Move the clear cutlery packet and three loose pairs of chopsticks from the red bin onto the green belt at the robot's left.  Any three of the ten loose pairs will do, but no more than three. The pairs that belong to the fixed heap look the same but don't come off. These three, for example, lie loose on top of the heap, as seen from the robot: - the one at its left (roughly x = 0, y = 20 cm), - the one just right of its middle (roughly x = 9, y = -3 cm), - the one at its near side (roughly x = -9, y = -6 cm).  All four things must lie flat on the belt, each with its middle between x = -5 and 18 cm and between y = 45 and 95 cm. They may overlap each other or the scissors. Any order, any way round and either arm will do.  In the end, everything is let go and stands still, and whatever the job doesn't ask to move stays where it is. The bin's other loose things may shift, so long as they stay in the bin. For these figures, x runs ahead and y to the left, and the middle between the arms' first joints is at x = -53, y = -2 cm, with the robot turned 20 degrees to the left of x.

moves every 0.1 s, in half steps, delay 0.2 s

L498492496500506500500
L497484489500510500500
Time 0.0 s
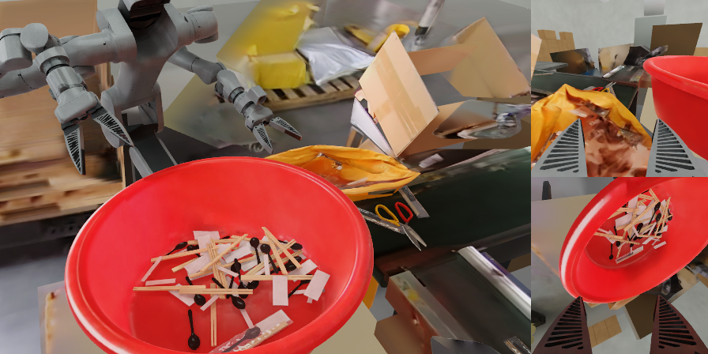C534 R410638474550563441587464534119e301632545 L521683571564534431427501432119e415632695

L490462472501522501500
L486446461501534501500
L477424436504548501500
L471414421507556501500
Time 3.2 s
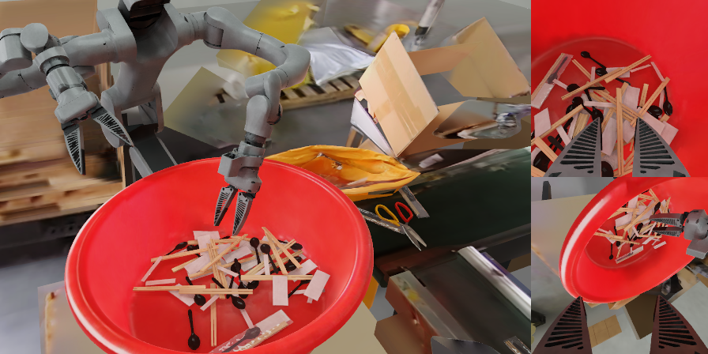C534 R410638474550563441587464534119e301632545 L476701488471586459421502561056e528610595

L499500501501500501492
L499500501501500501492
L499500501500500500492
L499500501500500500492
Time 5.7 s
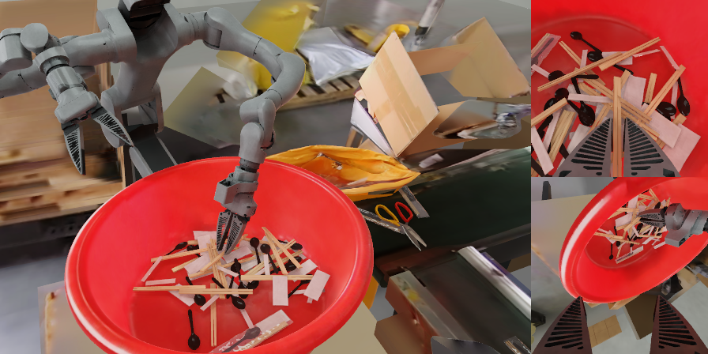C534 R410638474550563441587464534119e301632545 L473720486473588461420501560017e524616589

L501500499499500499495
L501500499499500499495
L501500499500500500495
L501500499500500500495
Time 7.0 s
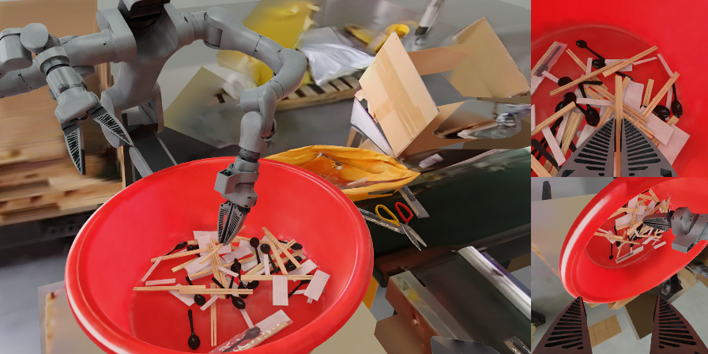C534 R410638474550563441587464534119e301632545 L474711486473588461420501559009e525612589

L505484497
L503494500
hold
hold
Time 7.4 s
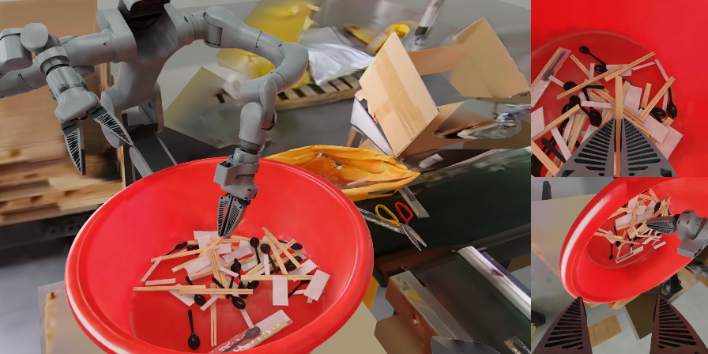C534 R410638474550563441587464534119e301632545 L474705486473588461420502559008e525607589

L506490500500496500500
L510480501500492500500
L522462506501484499500
L530450511501478499500e511484518
L543430515500468500500e513488525
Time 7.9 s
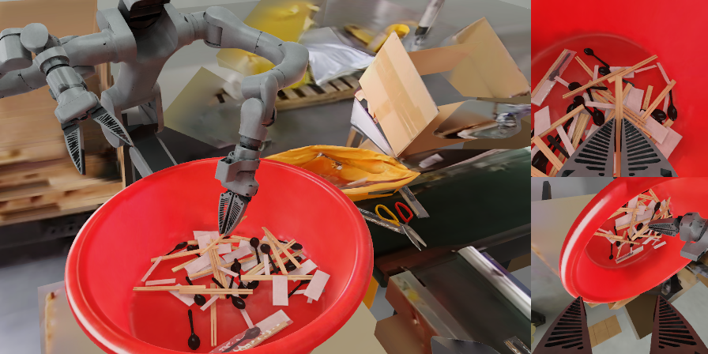C534 R410638474550563441587464534119e301632545 L476701485475588459417502555008e526607590

L563402508499460499500
L573406517501456499500
L583406518501452499500e515420532
L607392512500448497500e515388546
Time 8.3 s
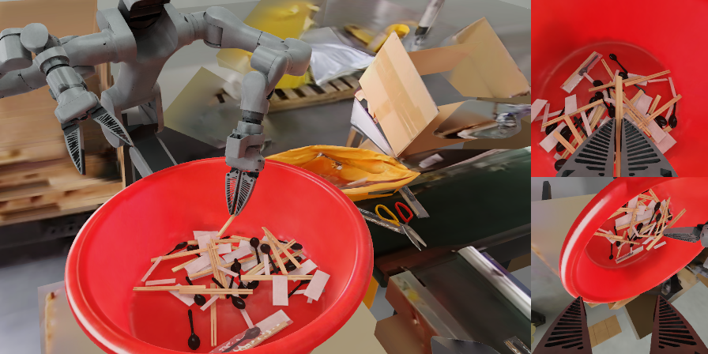C534 R410638474550563441587464534119e301632545 L483685488484588454406501535008e528603595

L631378504496446496500e512382553
L639394501493452496500
L633416504494460497500
L634444509497466497500
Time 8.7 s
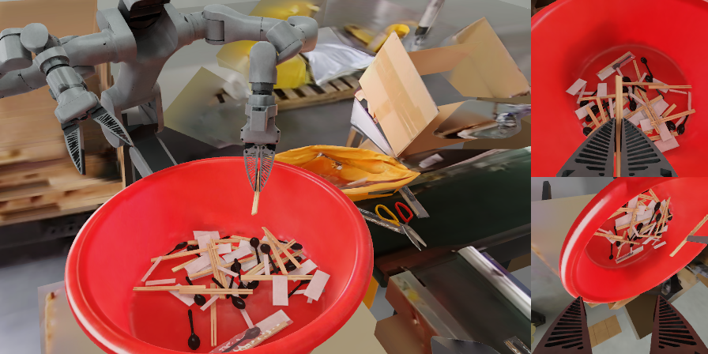C534 R410638474550563441587464534119e301632545 L501668492499588453400501504008e531588602

L634458512497468497500e498454536
L634478518499474499500e498462533
L639470509496476499500
L640486518499478499500
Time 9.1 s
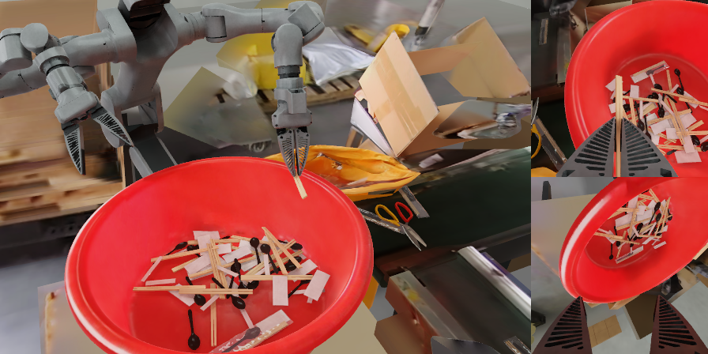C534 R410638474550563441587464534119e301632545 L526659495511588454402502481008e531579609

L637494521500480500500
L634500521499480501500
L630506520500480500500e494486489
L624522520501480501500e492484479
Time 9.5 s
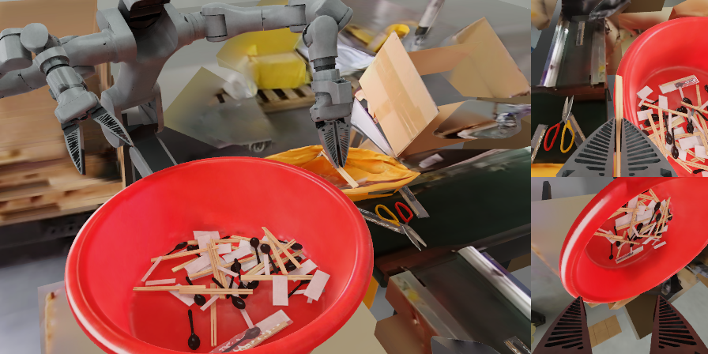C534 R410638474550563441587464534119e301632545 L554655498518587454406502467008e531577612

L625516513499482499500
L611546511499484499500
L594578512501486501500
L567602506500490503500
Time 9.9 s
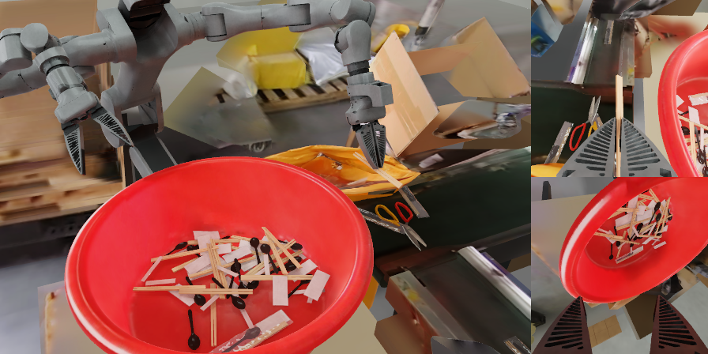C534 R410638474550563441587464534119e301632545 L579660501524587457411503455007e530576608

L544612499499494501500
L525624499
L514628499
L508626500
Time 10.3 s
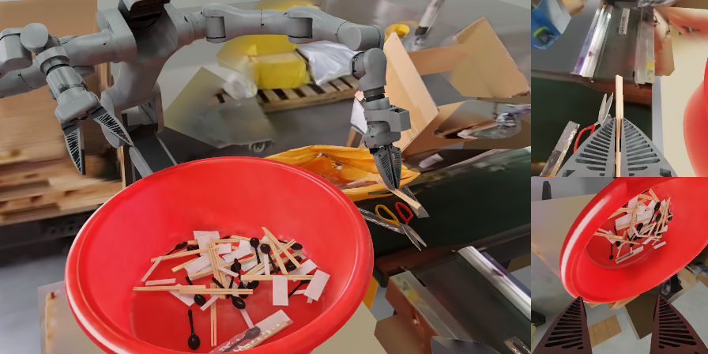C534 R410638474550563441587464534119e301632545 L591679502526587458413502450007e530584603

L508622500
L507598498501500499506
L506576500
L503550500
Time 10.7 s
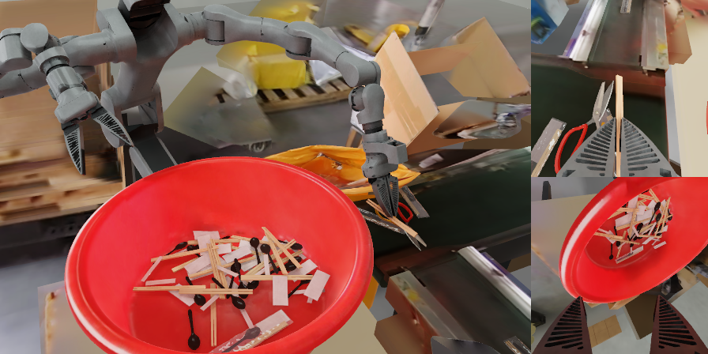C534 R410638474550563441587464534119e301632545 L593703502526587458414502450006e530594599

L503534503
L504516501500500500514
L504506501500500500513
L504504501500500497510e502508504
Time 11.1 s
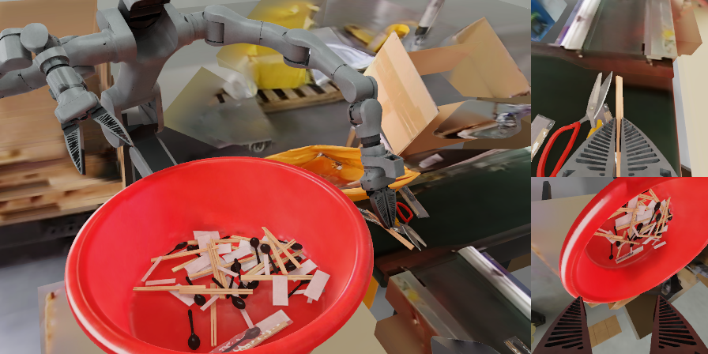C534 R410638474550563441587464534119e301632545 L593711501526587458414502450008e529599596

L504504501
L503506503
L504502501
L504500501
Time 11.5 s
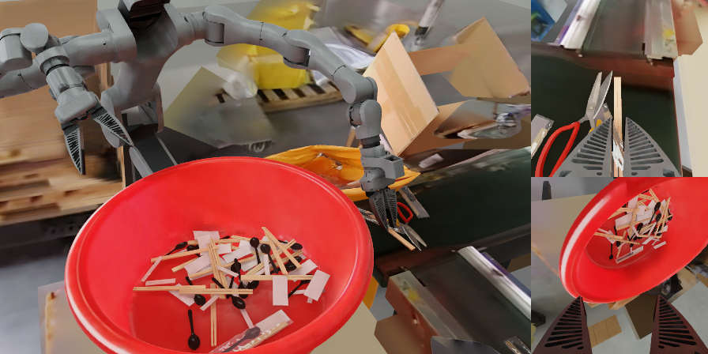C534 R410638474550563441587464534119e301632545 L593712501526587458414502450019e530600597

L504500501
L504500501
L504500498
L504502498
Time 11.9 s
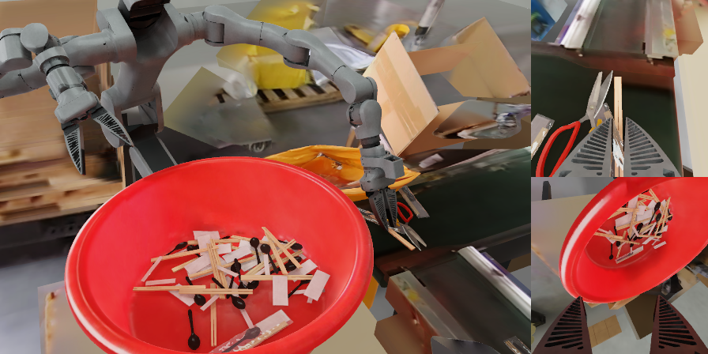C534 R410638474550563441587464534119e301632545 L593712502526587458414502450019e530600597

hold
hold
hold
hold
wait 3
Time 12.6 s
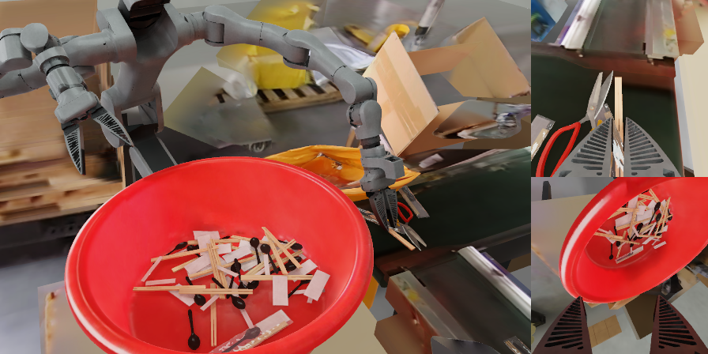C534 R410638474550563441587464534119e301632545 L594712502527587458414502450019e530600597

L501488501
L500476500
L496446502
L492422500
L493392502
L493372502
L486362501499502501506
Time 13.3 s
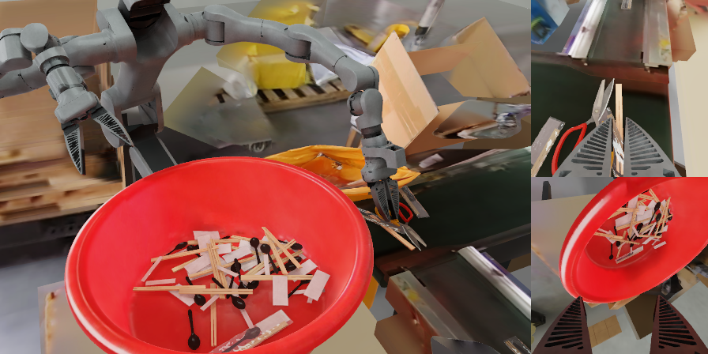C534 R410638474550563441587464534119e301632545 L593701502527587459414503450019e531594600

L477360501500504500506
L457368500500508500505
L436376497500514500500
L409402497501522499500
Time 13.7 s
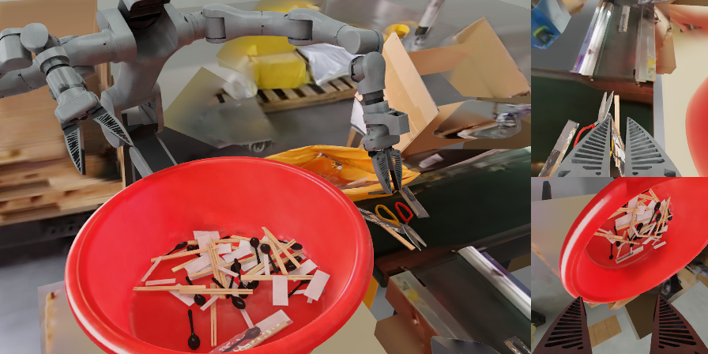C534 R410638474550563441587464534119e301632545 L591679503526587458413502450023e531584604

L391422493503526497500
L376454494504530498500
L371474495504534498500
L368490495504534498500
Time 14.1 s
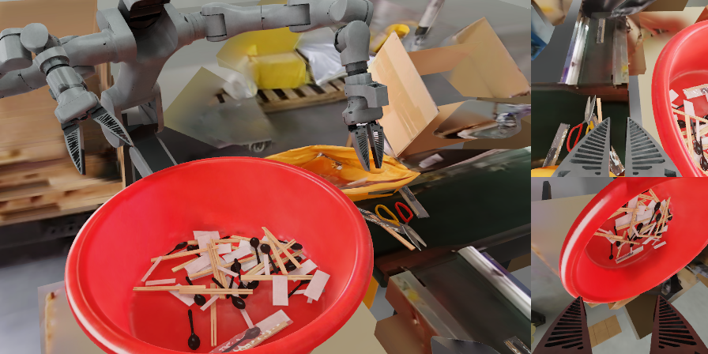C534 R410638474550563441587464534119e301632545 L571658501520587455406503465025e530576610

L366496493504534498500
L366500493503534497500e493478505
L364500494501534499500e490472499
L365486486500534500500
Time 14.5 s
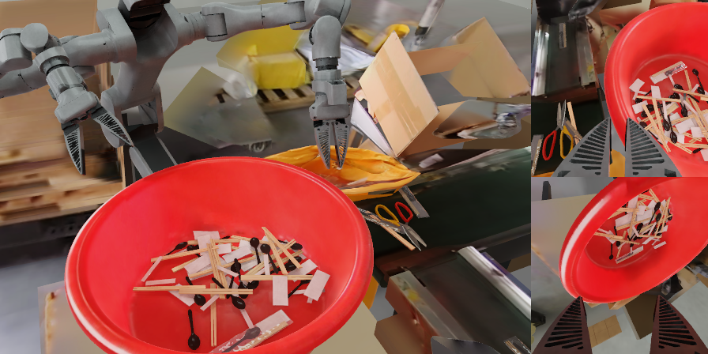C534 R410638474550563441587464534119e301632545 L544657499510589455401504488025e530574612

L365492486501534499500
L361502488503536497500
L359508490504538498500
L365522489504542498500e482486457
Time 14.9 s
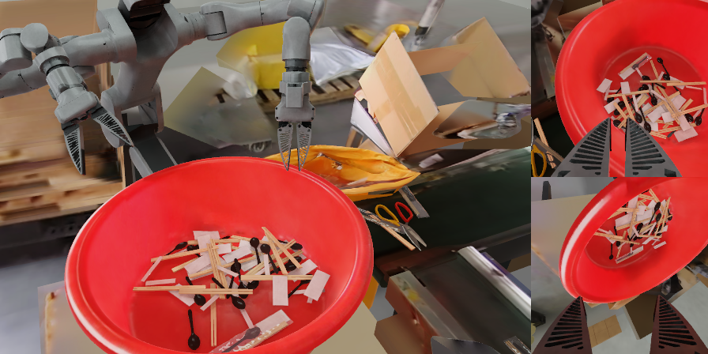C534 R410638474550563441587464534119e301632545 L518657497500589455401505512025e528571610

L369536493504546498500e480488453
L370538486503548497500
L375550487503552497500
L378572490506556500500
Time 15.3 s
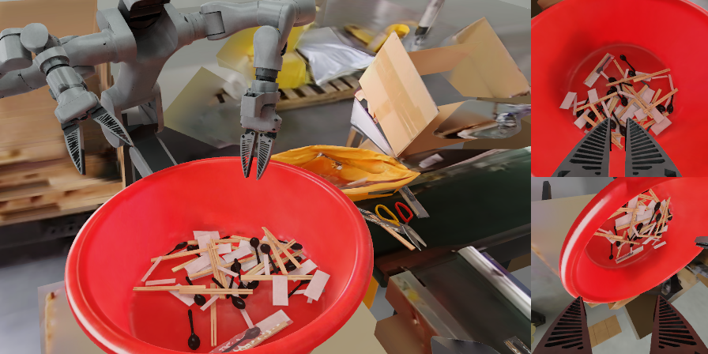C534 R410638474550563441587464534119e301632545 L492662494487590459409506541025e525570601

L382582494507558498500
L390588491507558498500e454516422
L397592486506560500500
L407590484503558500500
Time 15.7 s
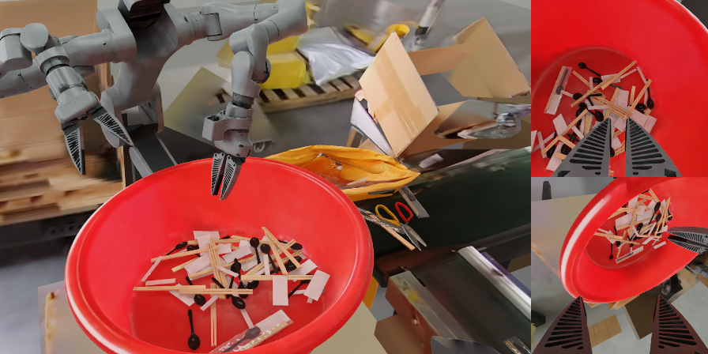C534 R410638474550563441587464534119e301632545 L470677491475592470432506573025e519573587

L413588487503554500500
L429574490504544501500
L440560492504536501500
L460540494503524500500
